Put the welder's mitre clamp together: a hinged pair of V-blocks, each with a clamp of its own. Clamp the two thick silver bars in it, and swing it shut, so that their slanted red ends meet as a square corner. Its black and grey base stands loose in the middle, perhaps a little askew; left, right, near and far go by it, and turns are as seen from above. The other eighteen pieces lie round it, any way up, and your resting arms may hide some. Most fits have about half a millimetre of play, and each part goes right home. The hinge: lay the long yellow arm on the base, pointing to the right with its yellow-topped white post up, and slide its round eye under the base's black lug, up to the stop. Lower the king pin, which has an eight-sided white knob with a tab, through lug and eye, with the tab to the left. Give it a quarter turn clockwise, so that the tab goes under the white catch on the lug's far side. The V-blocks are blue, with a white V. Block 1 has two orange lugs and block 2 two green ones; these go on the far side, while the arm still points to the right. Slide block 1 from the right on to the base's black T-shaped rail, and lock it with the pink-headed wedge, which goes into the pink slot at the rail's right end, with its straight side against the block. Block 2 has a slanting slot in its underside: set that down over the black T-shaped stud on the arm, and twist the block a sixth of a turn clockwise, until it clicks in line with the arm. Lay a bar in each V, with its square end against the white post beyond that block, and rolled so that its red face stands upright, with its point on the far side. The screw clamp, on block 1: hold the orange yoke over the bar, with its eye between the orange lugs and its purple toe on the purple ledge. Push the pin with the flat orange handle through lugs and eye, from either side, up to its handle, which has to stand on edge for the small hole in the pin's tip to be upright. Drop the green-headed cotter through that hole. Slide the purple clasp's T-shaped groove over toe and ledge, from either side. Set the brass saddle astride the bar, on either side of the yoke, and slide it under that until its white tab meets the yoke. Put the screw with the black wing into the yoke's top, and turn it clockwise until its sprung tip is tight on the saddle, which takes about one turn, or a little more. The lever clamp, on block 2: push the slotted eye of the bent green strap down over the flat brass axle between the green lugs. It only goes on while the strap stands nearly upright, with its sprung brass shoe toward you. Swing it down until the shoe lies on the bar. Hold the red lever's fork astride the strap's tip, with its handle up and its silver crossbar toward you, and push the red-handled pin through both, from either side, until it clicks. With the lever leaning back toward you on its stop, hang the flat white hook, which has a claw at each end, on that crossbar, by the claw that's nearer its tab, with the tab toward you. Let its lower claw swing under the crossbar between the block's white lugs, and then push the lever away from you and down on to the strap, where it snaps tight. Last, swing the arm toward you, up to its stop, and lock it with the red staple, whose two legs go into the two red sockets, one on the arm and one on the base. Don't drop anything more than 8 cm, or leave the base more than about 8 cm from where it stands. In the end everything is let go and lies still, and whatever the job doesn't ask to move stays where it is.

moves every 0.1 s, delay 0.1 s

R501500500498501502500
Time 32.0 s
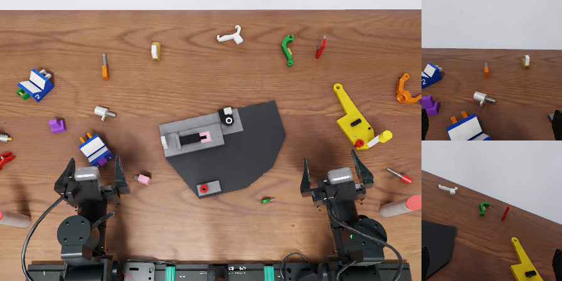C571 R568681305490508599594469512095 L442684306490513599600504509095

R502499500497501503500
R504497501496502505500
R505490501497503507500
R506484500497504508500
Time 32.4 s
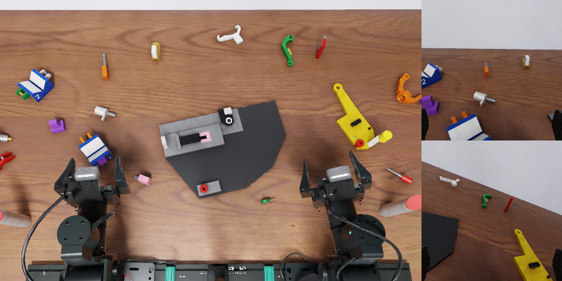C571 R569685305492516598595472513095 L442684306490513599600504509095

R506480500497504510500
R507479501497505511500
R508480502496506512500
R509480503494507514500
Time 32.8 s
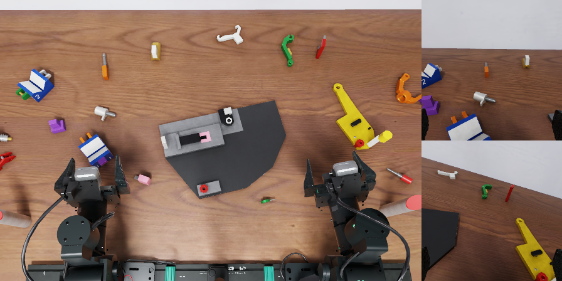C571 R570684305494524597598481510095 L442684306490513599600504509095

R510480504493509515500
R511479505492510517500
R512479506492512518500
R514479508492513519500
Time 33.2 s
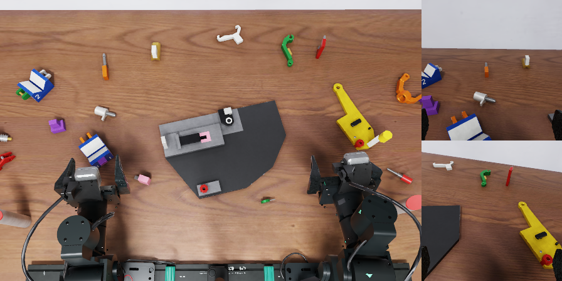C571 R573683306498538593600496504095 L442684306490513599600504509095

R515479508492514519500
R515480509492515519500
R514480510493515519500
R514481511493516518493
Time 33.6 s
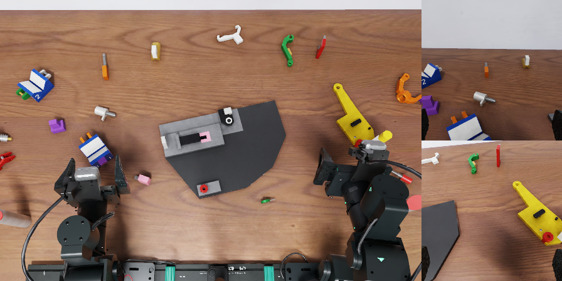C571 R577682308503552585598513488095 L442684306490513599600504509095

R515482511493517518493
R516483512494518517493
R517483512494519516500
R518484513494519515494
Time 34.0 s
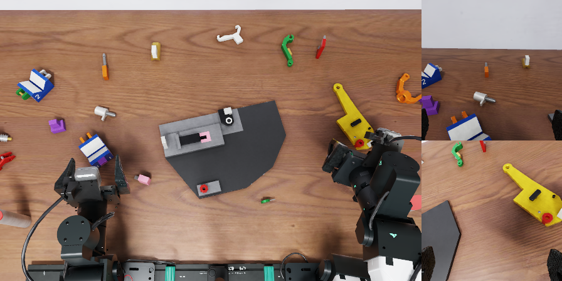C571 R581682310506566575592526470086 L442684306490513599600504509095

R518485513494520515495
R519486514494521514494
R520487514494521514500
R521489514494522513494
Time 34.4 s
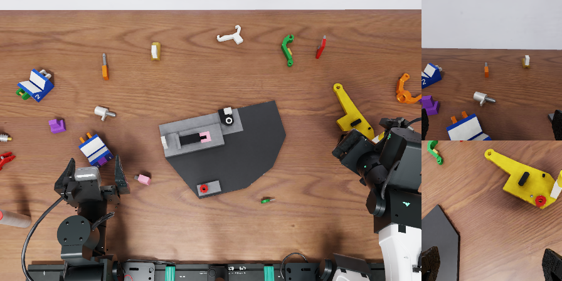C571 R585683313508577563579534449078 L442684306490513599600504509095

R521490514494522512495
R520491514494522512494
R521492514494522511500
R522494514494523510494
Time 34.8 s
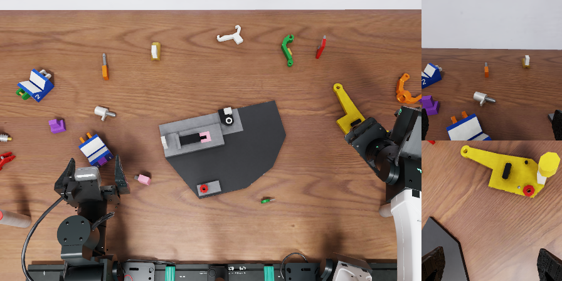C571 R590684315508586550562535430070 L442684306490513599600504509095

R523495514493523510495
R523497514493523509494
R524498514493523508500
R523500513493524508494
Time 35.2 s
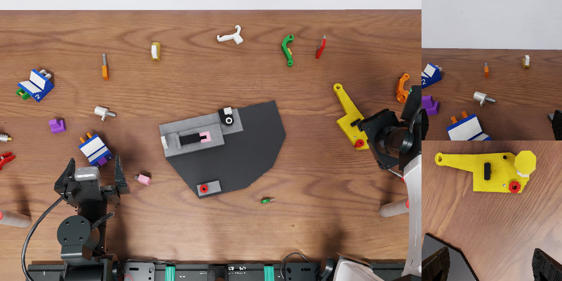C571 R595687318507593536542530415063 L442684306490513599600504509095

R524501512493524507495
R524503512493524506494
R524504511492524506500
R525505510492525505494
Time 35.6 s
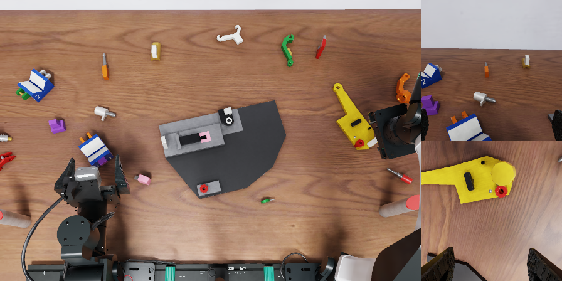C571 R600690320504597522520521404055 L442684306490513599600504509095

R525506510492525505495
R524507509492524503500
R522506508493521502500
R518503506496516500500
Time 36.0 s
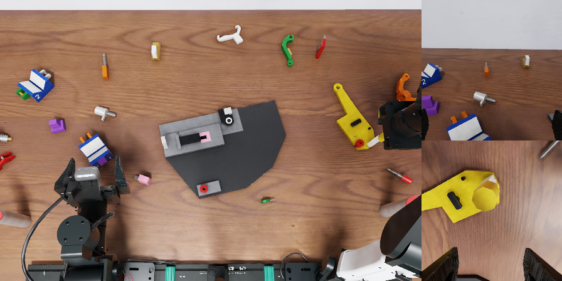C571 R606695322500600510497510401051 L442684306490513599600504509095

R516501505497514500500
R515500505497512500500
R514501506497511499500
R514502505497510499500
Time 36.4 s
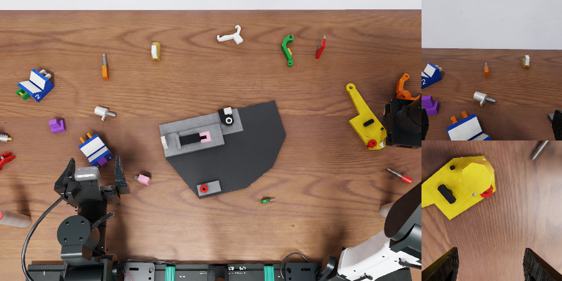C571 R608697322499600505486504401051 L442684306490513599600504509095

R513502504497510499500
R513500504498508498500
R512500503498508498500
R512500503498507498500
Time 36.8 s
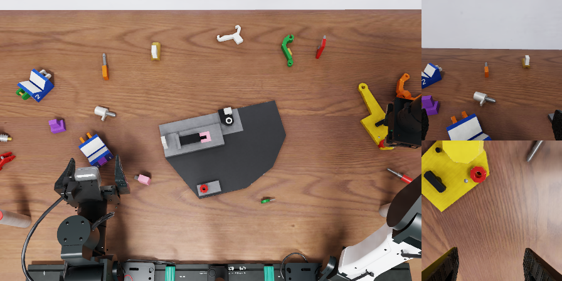C571 R610698322497600501480500402051 L442684306490513599600504509095

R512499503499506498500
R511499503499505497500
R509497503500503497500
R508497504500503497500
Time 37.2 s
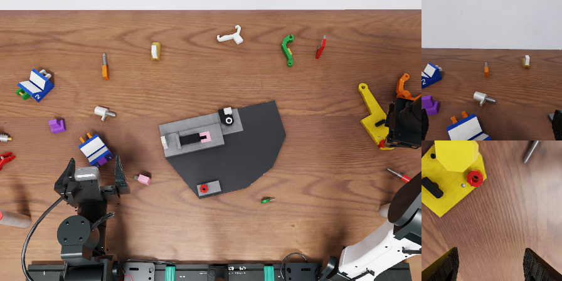C571 R610699322497600499477499403051 L442684306490513599600504509095

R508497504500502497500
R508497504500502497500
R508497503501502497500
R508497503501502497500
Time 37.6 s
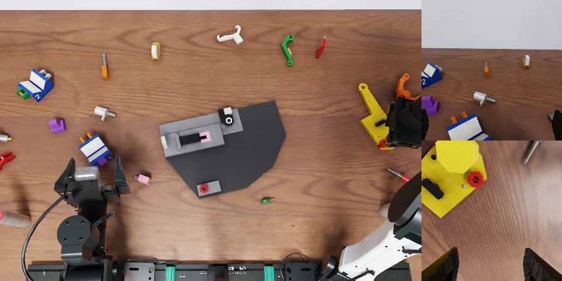C571 R611699322497600499476498403051 L442684306490513599600504509095

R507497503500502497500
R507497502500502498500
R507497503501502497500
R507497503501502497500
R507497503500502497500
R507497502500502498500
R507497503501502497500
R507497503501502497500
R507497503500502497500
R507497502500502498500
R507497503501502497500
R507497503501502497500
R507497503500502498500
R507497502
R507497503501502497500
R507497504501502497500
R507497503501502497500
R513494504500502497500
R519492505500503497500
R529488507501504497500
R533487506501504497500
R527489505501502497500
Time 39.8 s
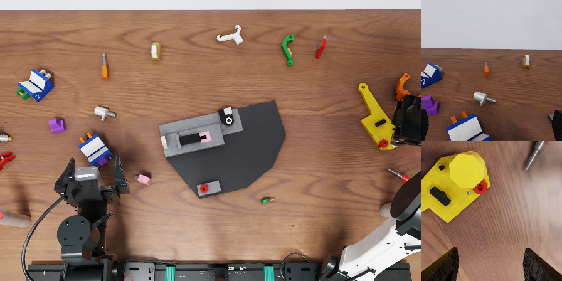C571 R615697323497600499473498404051 L442684306490513599600504509095

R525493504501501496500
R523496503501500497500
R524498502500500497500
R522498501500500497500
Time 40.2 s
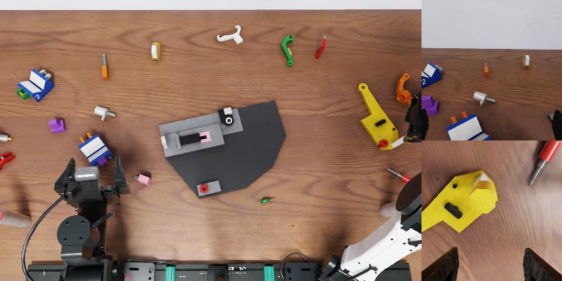C571 R622695324497600501470500405051 L442684306490513599600504509095

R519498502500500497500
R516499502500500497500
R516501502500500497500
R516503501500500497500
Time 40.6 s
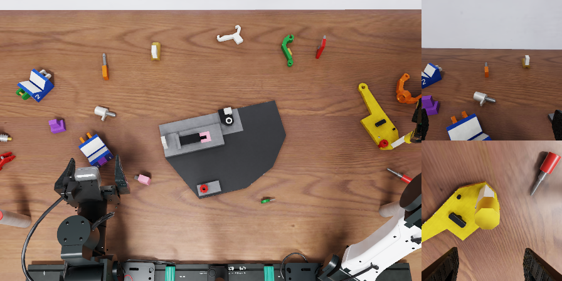C571 R625696324497600501470500405051 L442684306490513599600504509095

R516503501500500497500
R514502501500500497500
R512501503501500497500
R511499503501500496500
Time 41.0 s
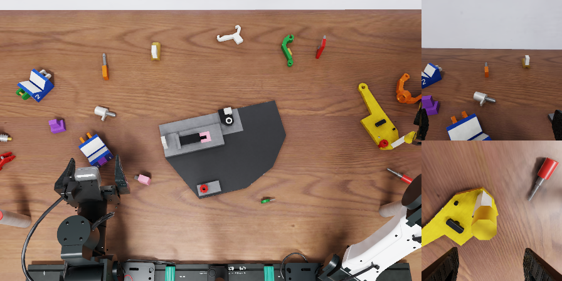C571 R627697323497600500469499405051 L442684306490513599600504509095

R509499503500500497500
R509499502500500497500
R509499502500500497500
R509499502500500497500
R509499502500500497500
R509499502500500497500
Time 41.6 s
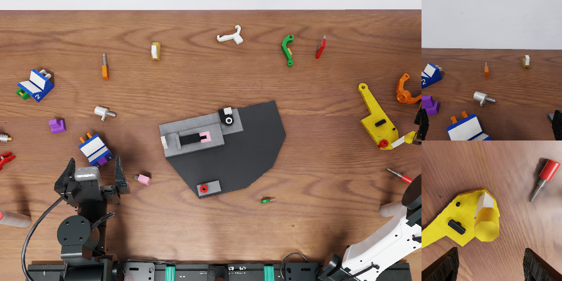C571 R627697323498600500469499405051 L442684306490513599600504509095

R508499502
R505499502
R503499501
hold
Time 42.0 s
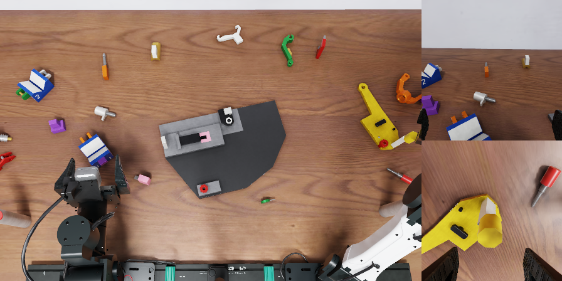C571 R629697324500600500469500405051 L442684306490513599600504509095

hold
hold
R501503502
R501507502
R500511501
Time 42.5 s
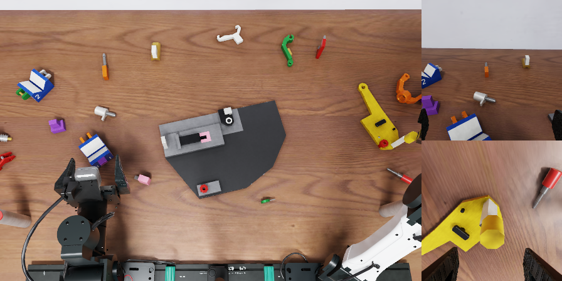C571 R630697325501600501469501405051 L442684306490513599600504509095

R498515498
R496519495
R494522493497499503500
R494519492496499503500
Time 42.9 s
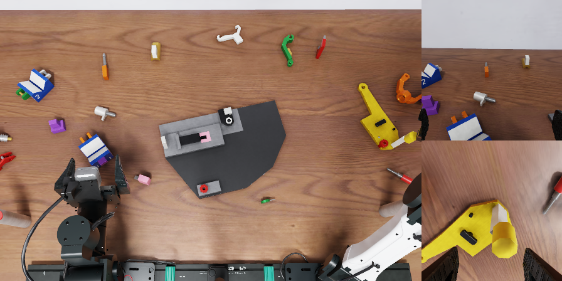C571 R631700326502600504469504405051 L442684306490513599600504509095

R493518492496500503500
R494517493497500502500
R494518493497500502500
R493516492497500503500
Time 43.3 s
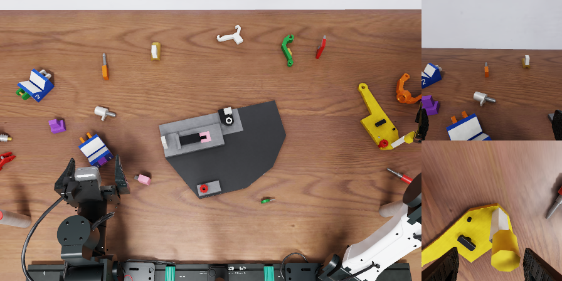C571 R631703326502600503470504405051 L442684306490513599600504509095

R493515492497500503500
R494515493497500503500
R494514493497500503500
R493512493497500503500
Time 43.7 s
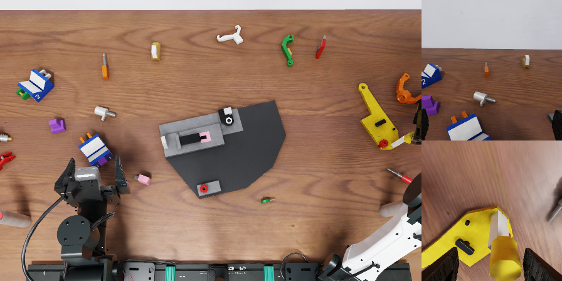C571 R631705326502600504470504405051 L442684306490513599600504509095

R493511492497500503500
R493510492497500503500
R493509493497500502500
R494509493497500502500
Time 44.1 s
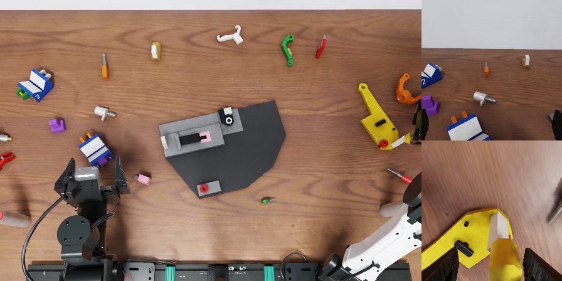C571 R631705326502600503470504405051 L442684306490513599600504509095

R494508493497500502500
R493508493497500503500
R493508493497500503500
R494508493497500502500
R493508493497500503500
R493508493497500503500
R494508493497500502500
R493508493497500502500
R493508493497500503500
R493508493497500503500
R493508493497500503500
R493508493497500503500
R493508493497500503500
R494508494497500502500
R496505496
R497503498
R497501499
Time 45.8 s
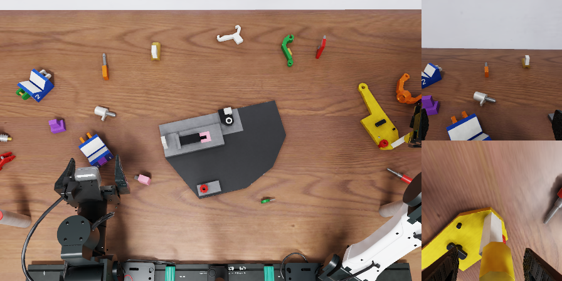C571 R630707325501600501470501405051 L442684306490513599600504509095

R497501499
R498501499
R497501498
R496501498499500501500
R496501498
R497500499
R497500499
